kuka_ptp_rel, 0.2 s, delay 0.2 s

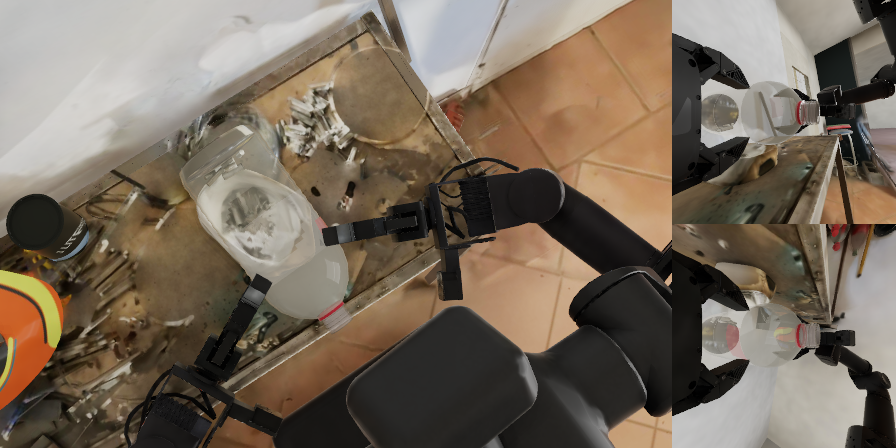R joints 11 -32 9 -108 85 -48 -23, 329 -22 133, 38 92 5, -17 1 99, 88. L joints 13 56 -24 -112 -71 -22 31, 325 72 133, 47 -88 6, 17 3 -99, 89. Camera 150 61 1350, 15 -9 -98, -54 -84 0

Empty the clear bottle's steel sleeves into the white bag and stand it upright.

R: PTP_REL {A1 0.13, A2 -0.04, A3 0.47, A4 0.12, A5 3.40, A6 1.53, A7 -3.66}
R: GRIP(81.7)
L: PTP_REL {A1 0.30, A2 -0.55, A3 -0.23, A4 0.18, A5 -3.08, A6 1.75, A7 1.85}
L: GRIP(82.1)
